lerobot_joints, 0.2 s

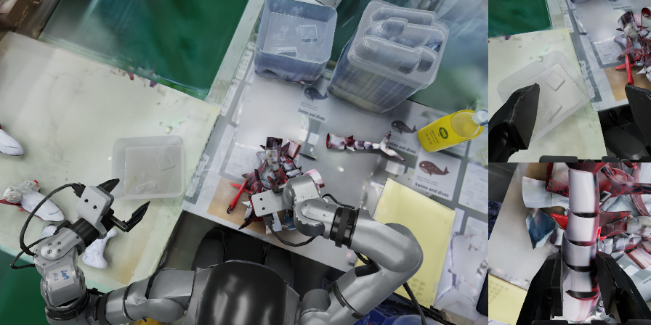R joints -124 -55 95 -30 48 53 58, 226 -67 141, 2 -1 -100, 90 44 1, 29. L joints 39 66 106 -36 -63 86 -59, 161 276 231, 74 -33 -58, -38 -92 4, 80. Camera 149 39 858, 20 2 -98, 19 -98 2
{"right_j1.pos": -124.4, "right_j2.pos": -54.7, "right_j3.pos": 95.0, "right_j4.pos": -29.5, "right_j5.pos": 47.9, "right_j6.pos": 53.3, "right_j7.pos": 58.2, "right_grip.pos": 36, "left_j1.pos": 39.0, "left_j2.pos": 65.9, "left_j3.pos": 105.6, "left_j4.pos": -35.7, "left_j5.pos": -63.3, "left_j6.pos": 85.5, "left_j7.pos": -58.9, "left_grip.pos": 100}

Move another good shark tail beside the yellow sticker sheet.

{"right_j1.pos": -124.6, "right_j2.pos": -55.1, "right_j3.pos": 94.8, "right_j4.pos": -28.6, "right_j5.pos": 48.0, "right_j6.pos": 52.5, "right_j7.pos": 59.8, "right_grip.pos": 0, "left_j1.pos": 39.0, "left_j2.pos": 65.9, "left_j3.pos": 105.6, "left_j4.pos": -35.7, "left_j5.pos": -63.3, "left_j6.pos": 85.5, "left_j7.pos": -58.9, "left_grip.pos": 100}
